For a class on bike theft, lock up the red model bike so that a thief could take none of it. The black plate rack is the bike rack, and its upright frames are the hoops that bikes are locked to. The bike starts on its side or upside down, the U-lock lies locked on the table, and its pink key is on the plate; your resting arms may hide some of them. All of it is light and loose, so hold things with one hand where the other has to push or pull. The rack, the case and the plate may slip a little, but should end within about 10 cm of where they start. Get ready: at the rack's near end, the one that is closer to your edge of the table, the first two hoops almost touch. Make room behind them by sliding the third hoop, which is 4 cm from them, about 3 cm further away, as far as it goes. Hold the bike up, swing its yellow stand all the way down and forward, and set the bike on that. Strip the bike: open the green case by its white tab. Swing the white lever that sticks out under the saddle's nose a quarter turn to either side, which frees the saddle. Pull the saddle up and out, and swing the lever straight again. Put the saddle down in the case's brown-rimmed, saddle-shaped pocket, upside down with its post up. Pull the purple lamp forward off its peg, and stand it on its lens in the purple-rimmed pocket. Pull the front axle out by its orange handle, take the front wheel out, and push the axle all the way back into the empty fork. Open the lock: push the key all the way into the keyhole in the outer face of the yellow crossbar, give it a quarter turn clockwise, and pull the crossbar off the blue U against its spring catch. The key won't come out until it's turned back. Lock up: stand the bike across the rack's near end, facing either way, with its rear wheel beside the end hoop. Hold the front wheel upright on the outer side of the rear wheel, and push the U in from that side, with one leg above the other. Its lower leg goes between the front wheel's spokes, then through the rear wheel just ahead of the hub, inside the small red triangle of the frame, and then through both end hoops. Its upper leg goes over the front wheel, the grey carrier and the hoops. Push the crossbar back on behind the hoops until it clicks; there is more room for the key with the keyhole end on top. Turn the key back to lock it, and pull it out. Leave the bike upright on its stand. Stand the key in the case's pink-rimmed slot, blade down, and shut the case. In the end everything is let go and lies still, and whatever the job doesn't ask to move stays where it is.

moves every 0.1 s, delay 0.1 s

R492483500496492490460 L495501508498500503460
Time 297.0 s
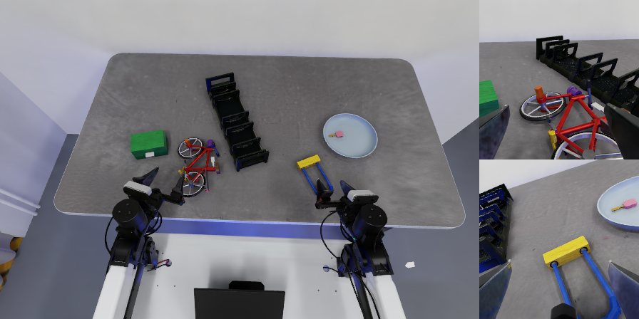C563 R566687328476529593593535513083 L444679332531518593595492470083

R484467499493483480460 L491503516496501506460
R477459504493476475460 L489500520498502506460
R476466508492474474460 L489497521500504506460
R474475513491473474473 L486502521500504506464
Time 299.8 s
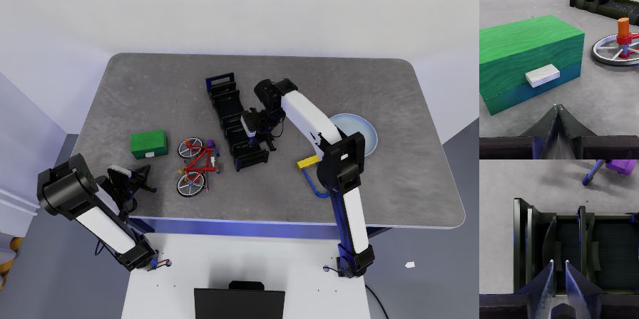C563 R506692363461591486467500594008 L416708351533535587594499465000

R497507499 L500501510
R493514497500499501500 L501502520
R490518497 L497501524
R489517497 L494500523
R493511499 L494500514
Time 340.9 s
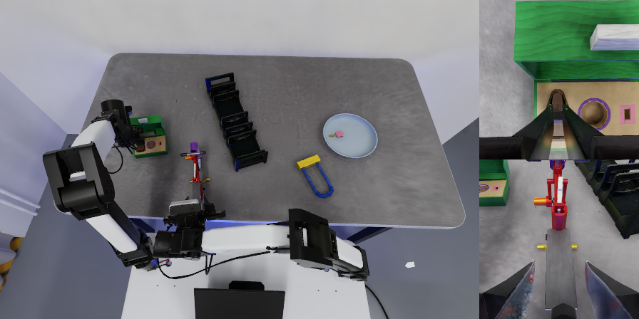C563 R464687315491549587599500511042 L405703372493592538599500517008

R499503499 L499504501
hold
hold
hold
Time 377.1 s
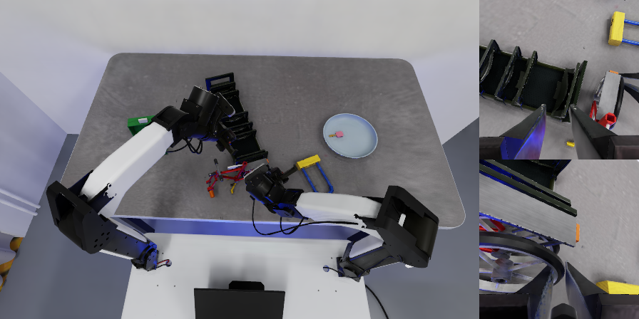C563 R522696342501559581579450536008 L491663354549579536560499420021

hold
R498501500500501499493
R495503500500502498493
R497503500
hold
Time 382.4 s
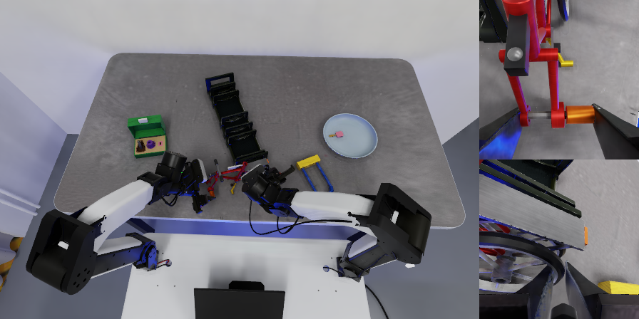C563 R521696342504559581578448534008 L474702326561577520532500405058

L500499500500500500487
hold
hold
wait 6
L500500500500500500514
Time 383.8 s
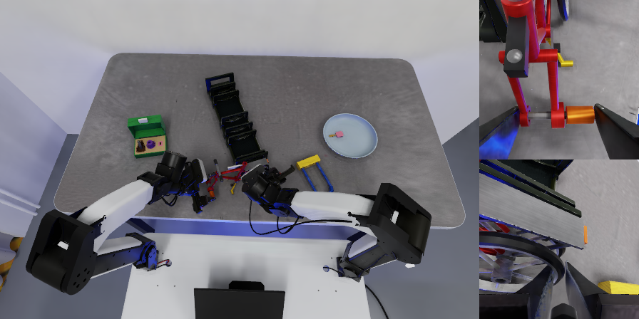C563 R521696342504559581578448534008 L474702326560577520532500405063

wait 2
L497495499
L493489498
L495492497
L498498496
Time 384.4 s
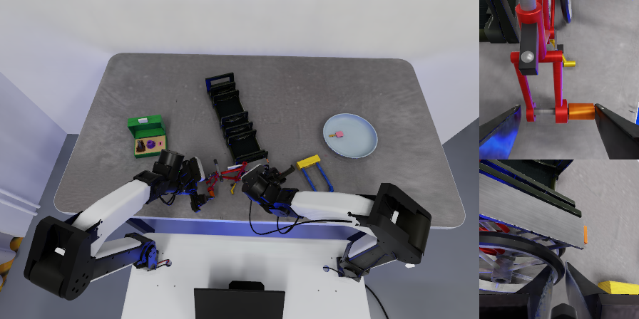C563 R521696342504559581578448534008 L473700326560577521533501405063

L500501497
hold
hold
L501500498499501499483
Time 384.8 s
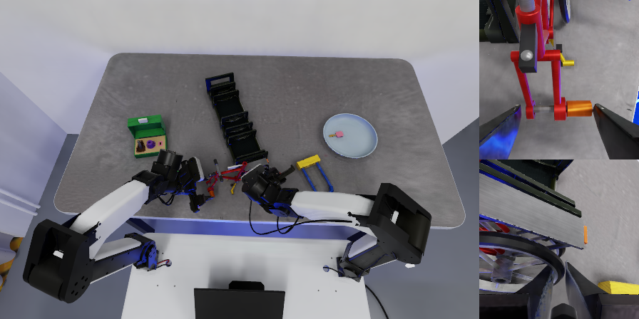C563 R521696342504559581578448534008 L472699326560577521532500405063

L501500498499501499483
L500500499500500500491
L500501499500500500492
L500501499500500500492
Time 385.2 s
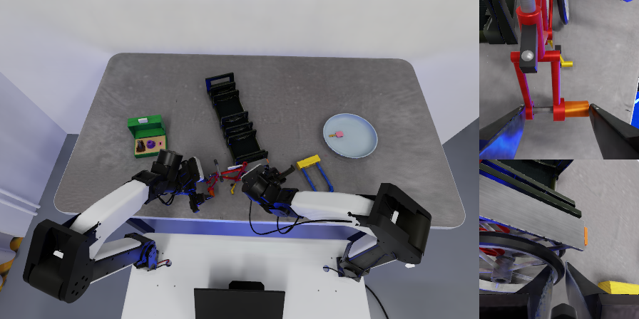C563 R521696342504559581578448534008 L472699326561577521532500405055

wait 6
R500500500500500500535 L500500500499500500514
R500500500500500500535 L500501500499500500508
R500500500500500500525
R500501500500500500506
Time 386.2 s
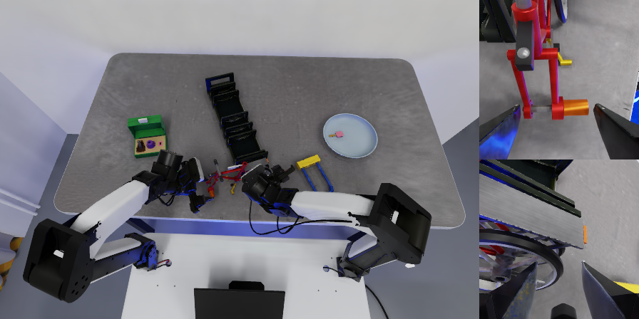C563 R521696342504559581578448534041 L472700325561577520532499405063

hold
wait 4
R502491488 L486482496
R503482476499498500500 L473465491
R519488493493492495500 L490453493499501502500
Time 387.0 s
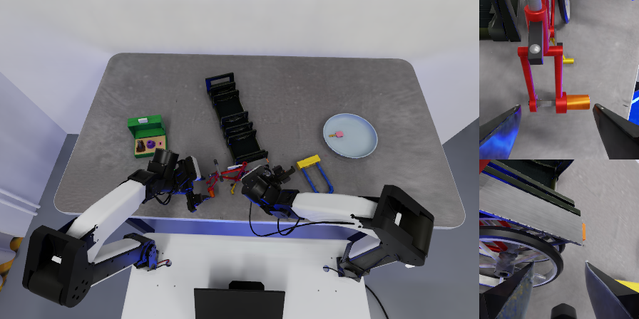C563 R521693338502559581578449535042 L467692326561576523534501406063

R535499516488487490500 L513450497497502503500
R540507528484483487500 L530452506497500503500
R535508528484479487500 L538458511496497504500
R534507528484478488500 L546470516496496505500
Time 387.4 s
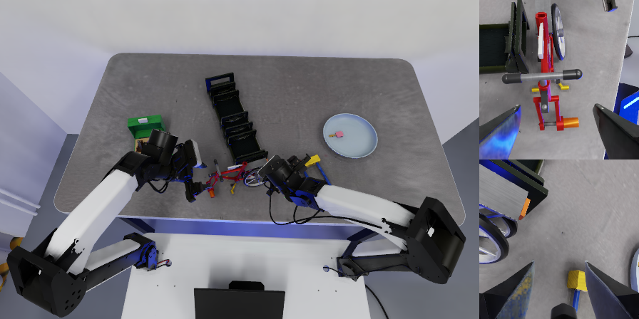C563 R535693345500570571568448552042 L476674327561577519529501404063

R534506527484478488500 L551478520497495506500
R534506527483478488500 L554489522497494506500
R535507526483478488500 L556495523498494505500
R536507526483478489500 L557504524498495505500
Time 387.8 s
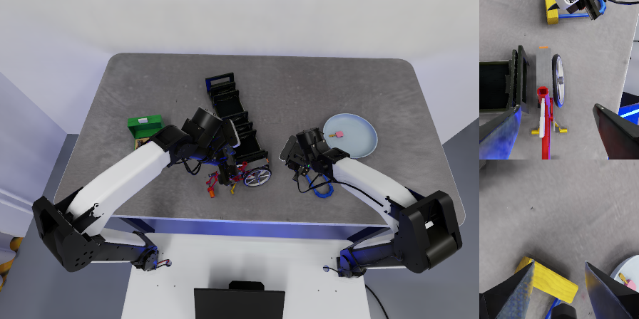C563 R552695359498585553543453577042 L501666335555582518532499405063

R536507525483478490500 L558509524499496505500
R535507524482479490500 L556518524499496505500
R535507523482479490500 L555523523499496505500
R535507522482479490500 L551531522499496505500
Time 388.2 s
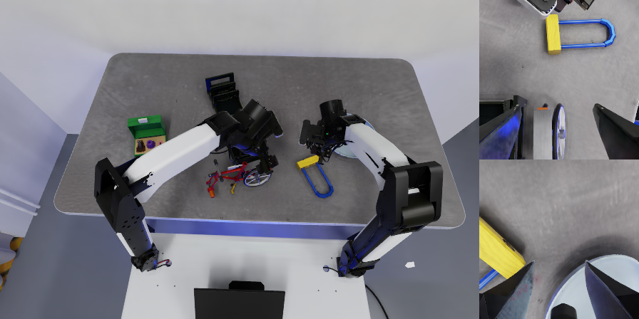C563 R568697372501594534518467592042 L525672343550585517534499406063

R536507521482480491500 L549537521499497505500
R533507519483481491500 L544545519499497504500
R532507517483482491500 L539551517500497504500
R531506516483483492500 L536554516500497504500
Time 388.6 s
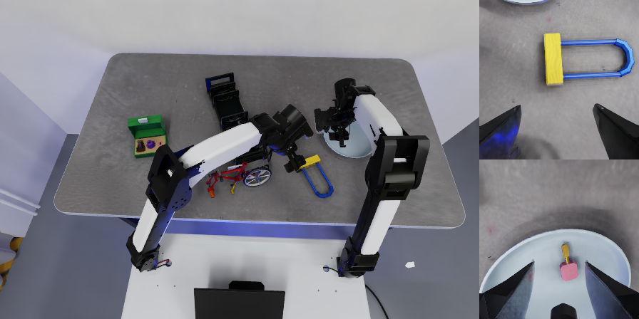C563 R581699382508598518497482598042 L541686349546587516536498407063

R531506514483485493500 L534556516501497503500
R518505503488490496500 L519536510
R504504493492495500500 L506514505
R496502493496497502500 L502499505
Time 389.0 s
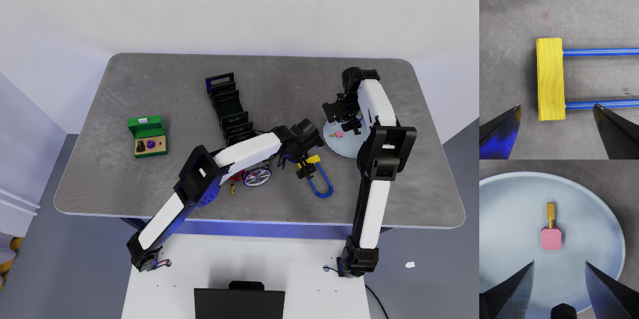C563 R591700388515599506483497598042 L551703352542589516537498407063

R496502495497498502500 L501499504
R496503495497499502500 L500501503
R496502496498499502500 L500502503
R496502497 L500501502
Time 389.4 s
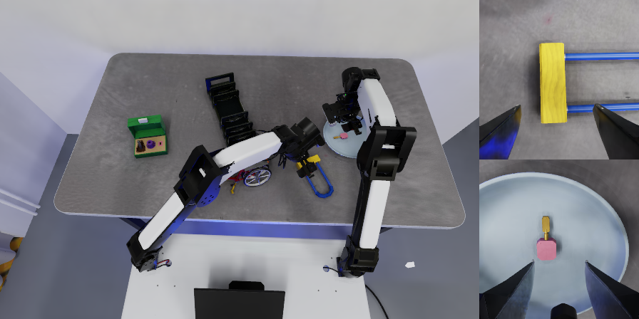C563 R591700387515599505481498598042 L551702353543589517538500408063

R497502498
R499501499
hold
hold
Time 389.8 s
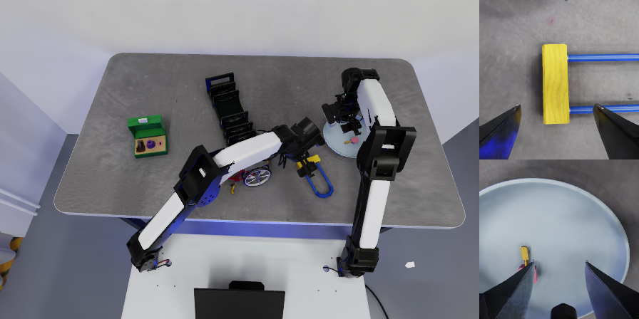C563 R590700387514599504481499598042 L551702353543589518539500408063

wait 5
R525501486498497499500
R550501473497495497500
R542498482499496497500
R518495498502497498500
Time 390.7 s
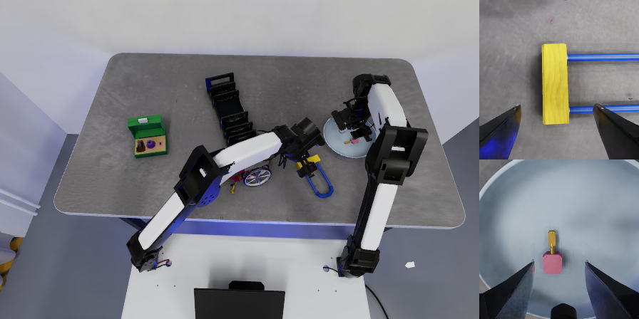C563 R601701380514599500478503598042 L551702353543589518539500408063

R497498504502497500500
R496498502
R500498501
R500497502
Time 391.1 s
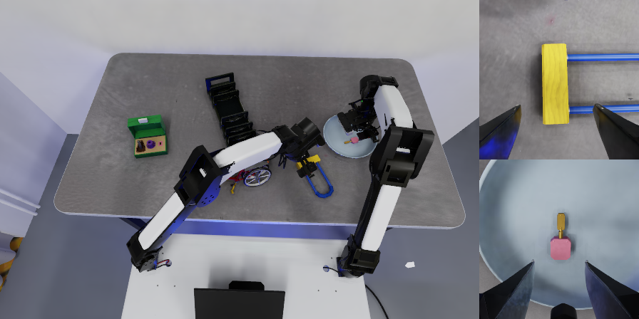C563 R603701380515599501476502597042 L551702353543589518539500408063

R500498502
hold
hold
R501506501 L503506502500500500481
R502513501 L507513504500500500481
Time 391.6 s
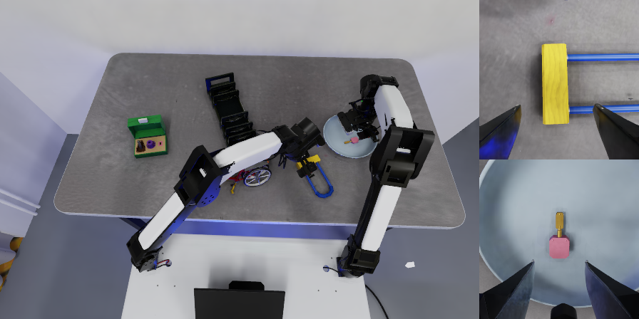C563 R603701380515599502476502597042 L552703353543589518539500408059

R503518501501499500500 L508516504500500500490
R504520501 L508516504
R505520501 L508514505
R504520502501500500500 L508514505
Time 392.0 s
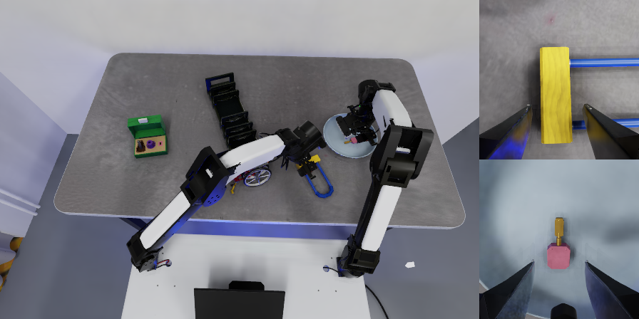C563 R603707380515599504475500597042 L555709354542589518539500408045

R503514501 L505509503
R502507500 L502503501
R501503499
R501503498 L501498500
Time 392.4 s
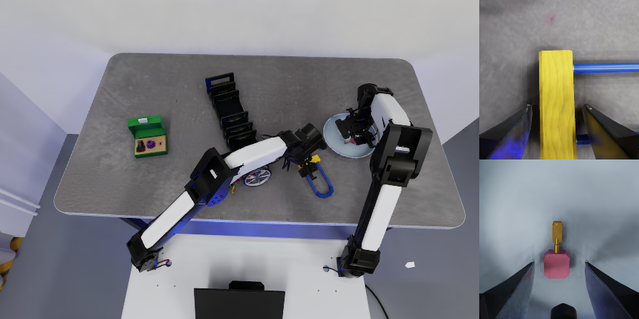C563 R604711381516599505475499597042 L556712355542589518539500408045

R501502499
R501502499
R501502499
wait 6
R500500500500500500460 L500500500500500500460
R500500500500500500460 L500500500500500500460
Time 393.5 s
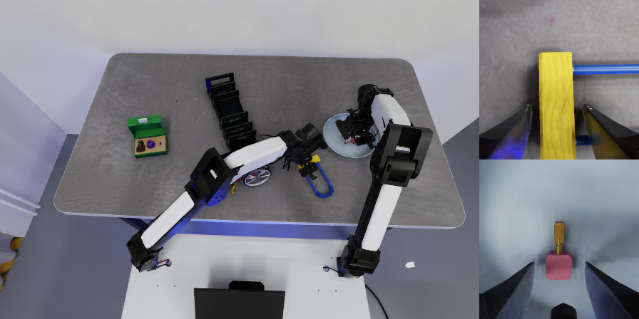C563 R604711380515599504475500597027 L556712355543589518539500408030

R500500500500500500474 L500500500500500500471
R500500500500500500481 L500500500500500500475
R500500500500500500481 L500500500500500500475
R500500500500500500481 L500500500500500500475
R500488500 L500485500
R500475500 L499470499
